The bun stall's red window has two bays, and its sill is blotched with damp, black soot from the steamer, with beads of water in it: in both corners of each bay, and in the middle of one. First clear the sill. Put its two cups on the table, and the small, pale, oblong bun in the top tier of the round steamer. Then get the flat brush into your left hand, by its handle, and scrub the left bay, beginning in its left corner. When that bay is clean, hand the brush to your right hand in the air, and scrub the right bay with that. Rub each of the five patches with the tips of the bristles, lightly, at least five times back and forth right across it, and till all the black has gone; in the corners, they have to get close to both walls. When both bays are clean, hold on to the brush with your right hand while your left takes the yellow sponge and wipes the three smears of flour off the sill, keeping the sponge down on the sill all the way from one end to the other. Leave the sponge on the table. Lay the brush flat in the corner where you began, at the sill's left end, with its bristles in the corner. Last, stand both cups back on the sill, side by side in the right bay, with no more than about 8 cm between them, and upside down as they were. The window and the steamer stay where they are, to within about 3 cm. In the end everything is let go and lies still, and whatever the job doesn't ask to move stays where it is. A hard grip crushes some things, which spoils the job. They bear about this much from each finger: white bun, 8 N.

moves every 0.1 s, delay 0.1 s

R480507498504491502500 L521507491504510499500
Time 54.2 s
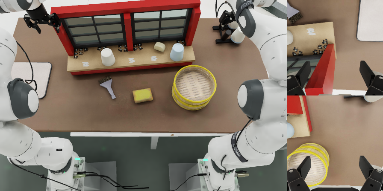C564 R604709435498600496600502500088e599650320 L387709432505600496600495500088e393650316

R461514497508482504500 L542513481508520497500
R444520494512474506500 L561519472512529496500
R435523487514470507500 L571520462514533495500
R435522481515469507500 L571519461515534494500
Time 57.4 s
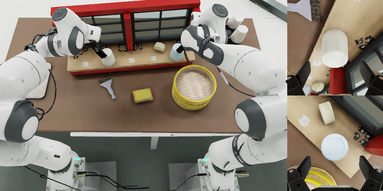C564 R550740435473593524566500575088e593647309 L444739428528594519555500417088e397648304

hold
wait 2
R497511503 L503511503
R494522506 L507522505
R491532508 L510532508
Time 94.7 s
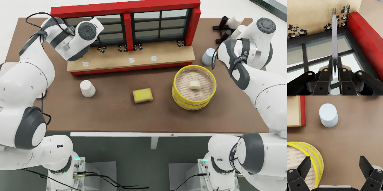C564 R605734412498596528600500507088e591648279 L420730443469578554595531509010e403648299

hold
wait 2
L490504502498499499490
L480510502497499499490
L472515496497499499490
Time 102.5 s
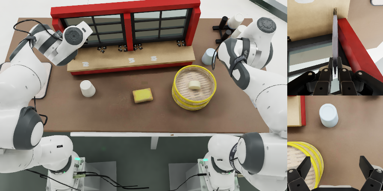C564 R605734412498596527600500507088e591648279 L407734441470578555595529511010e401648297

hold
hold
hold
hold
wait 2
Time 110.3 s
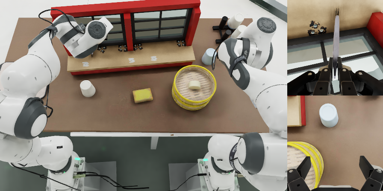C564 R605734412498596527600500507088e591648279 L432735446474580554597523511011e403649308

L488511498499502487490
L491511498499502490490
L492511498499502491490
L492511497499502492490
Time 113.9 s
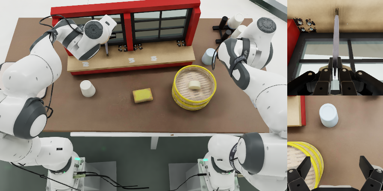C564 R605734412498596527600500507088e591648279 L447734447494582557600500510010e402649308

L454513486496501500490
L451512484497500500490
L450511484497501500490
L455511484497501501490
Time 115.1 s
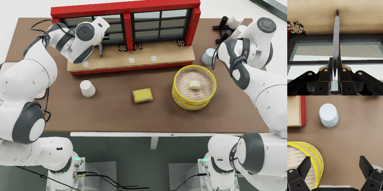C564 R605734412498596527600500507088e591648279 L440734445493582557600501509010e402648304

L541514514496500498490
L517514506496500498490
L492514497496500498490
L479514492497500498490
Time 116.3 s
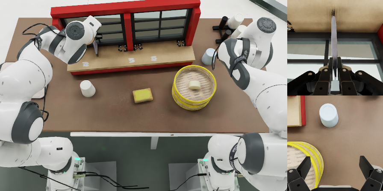C564 R605734412498596527600500507088e591648279 L430734446494582557599499511010e401648303

L521512505496501501490
L535512507496501500490
L543514510496500500490
L540515512497500499490
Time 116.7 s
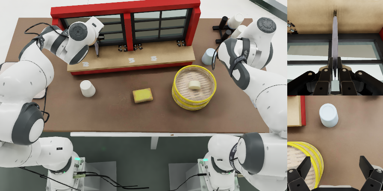C564 R605734412498596527600500507088e591648279 L434734445494582557600501509010e401648303

L543515514497500499490
L546515515497500498490
L542515514496500498490
L518515505496500498490
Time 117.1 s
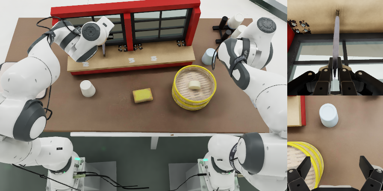C564 R605734412498596527600500507088e591648279 L445734446493582557600502510011e402649307

L493515497496500498490
L480515492496500498490
L466515489496500498490
L454514486496501499490
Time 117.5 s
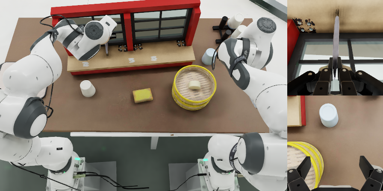C564 R605734412498596527600500507088e591648279 L447734447494582557600500510010e402649308

L454513485496501500490
L450512484496500501490
L448513483496500501490
L455512485497501501490
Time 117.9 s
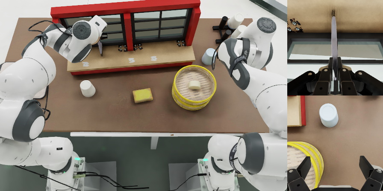C564 R605734412498596527600500507088e591648279 L435734446495582556599499510010e401648305

L482514493497501501490
L508512501497501501490
L522511505497501500490
L535510508497501500490
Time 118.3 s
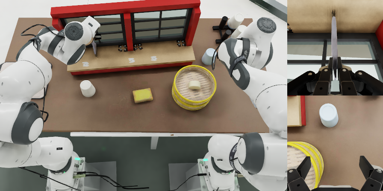C564 R605734412498596527600500507088e591648279 L430734445494582557600500510010e401648302

L543512511497500500490
L539512513497500499490
L542512514497500499490
L544512515497500499490
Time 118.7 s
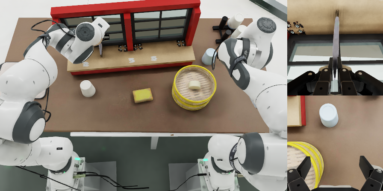C564 R605734412498596527600500507088e591648279 L440735445494582557600501509010e402648305

L541514514496500498490
L518513506496500498490
L492514498496500498490
L479513493497500498490
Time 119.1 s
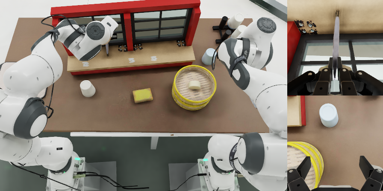C564 R605734412498596527600500507088e591648279 L448735446493582557600501509010e403649308

L466513490497500498490
L458513487496501499490
L455512485496501500490
L465512486496500501490
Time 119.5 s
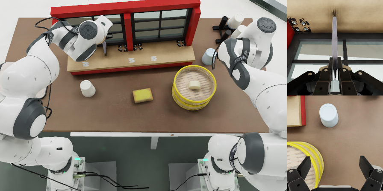C564 R605734412498596527600500507088e591648279 L442735447495582557600499510010e402649307

L470512486497500501490
L475513488497501501490
L476513488497501501490
L476514489497501501490
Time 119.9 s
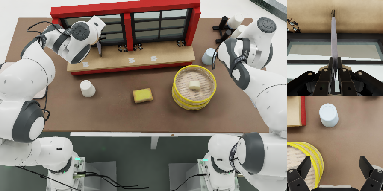C564 R605734412498596527600500507088e591648279 L435735446495582557599499511010e401648304

L477513489496501501490
L479513489496501501490
L480513489496501501490
L480513489496501501490
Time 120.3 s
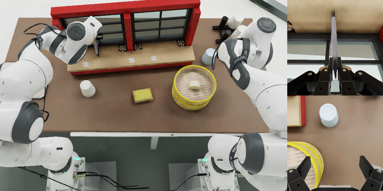C564 R605734412498596527600500507088e591648279 L431735446494582557599499511010e401648303

L481513489496502501490
L484513489496502501490
L487513489497501500490
L489512490497501500490
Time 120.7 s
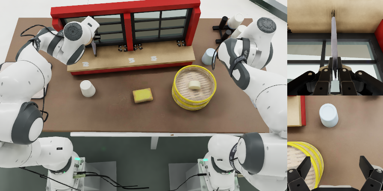C564 R605734412498596527600500507088e591648279 L428735445494582557599500510010e401648302

L491512490497501500490
L500500500500500500490
hold
hold
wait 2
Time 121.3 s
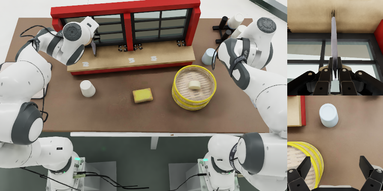C564 R605734412498596527600500507088e591648279 L428735445495582557599499511010e401648302

hold
hold
hold
hold
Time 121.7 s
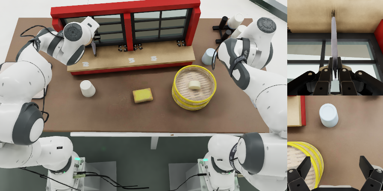C564 R605734412498596527600500507088e591648279 L428735445494582557599500510010e401648302

hold
L514501503499500499490
L529503506497500499490
L542506509496500499490
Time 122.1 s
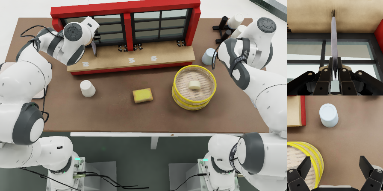C564 R605734412498596527600500507088e591648279 L429735445494582557599500510010e401648302

L538507511496500499490
L541510515
L542512517
L547514517
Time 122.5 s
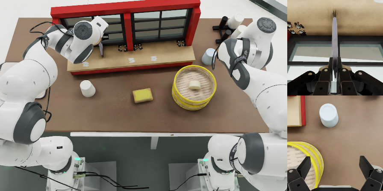C564 R605734412498596527600500507088e591648279 L440735445495583555599499510010e403648304

L540514515
L514514506
L489515498
L478515493
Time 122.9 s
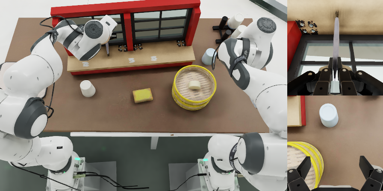C564 R605734412498596527600500507088e591648279 L448735446495583556599499510010e403649308

L465515490
L454514486
L455514485498501502490
L450513484498501503490
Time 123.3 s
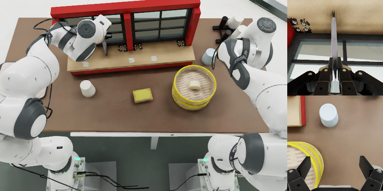C564 R605734412498596527600500507088e591648279 L441735447497583556599497510010e402649307

L447512484497500503490
L453512485497500502490
L480511493497500502490
L508510501498501502490
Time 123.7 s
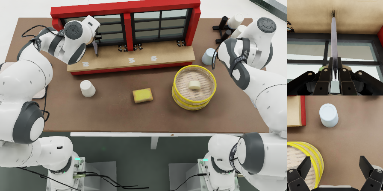C564 R605734412498596527600500507088e591648279 L429735445496583556599498511010e401648303

L523512505498502502490
L536513508498501502490
L544514511
L541513512
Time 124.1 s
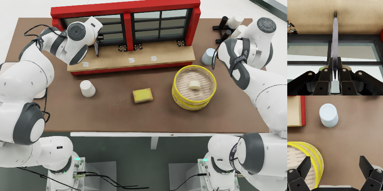C564 R605734412498596527600500507088e591648279 L434735445495582556600499510010e402648303

L543512514497500499490
L545511515497500499490
L541513514
L517513506
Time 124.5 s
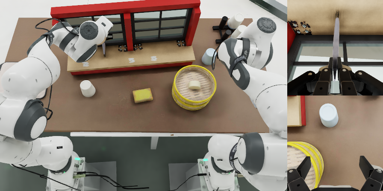C564 R605734412498596527600500507088e591648279 L445735446495583556599499510010e403649307

L492512498
L479511493
L465511490
L455512487
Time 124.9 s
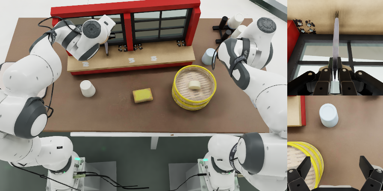C564 R605734412498596527600500507088e591648279 L446735447496583555599498510010e403649308

L456511486
L452510485498500502490
L449509484498500503490
L455508485498501502490
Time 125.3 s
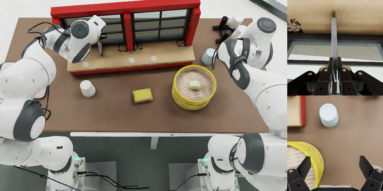C564 R605734412498596527600500507088e591648279 L435735446496583555599497511010e402648305

L482508493
L510508502
L525508506
L537509509
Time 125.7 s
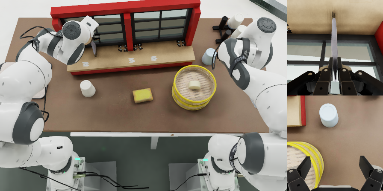C564 R605734412498596527600500507088e591648279 L429735445496583555599498510010e401648302

L544511512
L540511514
L542512515
L545514516
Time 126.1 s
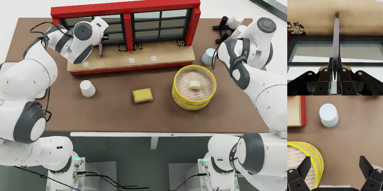C564 R605734412498596527600500507088e591648279 L440735445495583556600499510010e402648305

L540515514
L526515512498500494490
L511516509499500488490
L500516506500500483490
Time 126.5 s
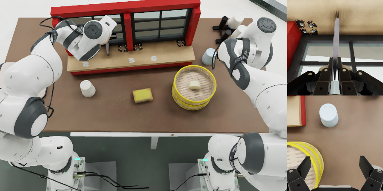C564 R605734412498596527600500507088e591648279 L449735447497583556599497510010e403649309

L493517503500501481490
L489517500501501481490
L489517498502501481490
L509516499501501487490
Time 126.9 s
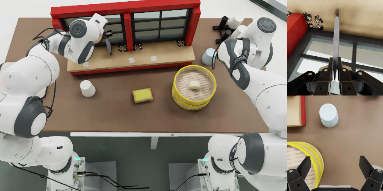C564 R605734412498596527600500507088e591648279 L446735449513581557597477511010e402649308

L529515501500502494490
L547514503498502497490
L545513504498502498490
L548514509498502498490
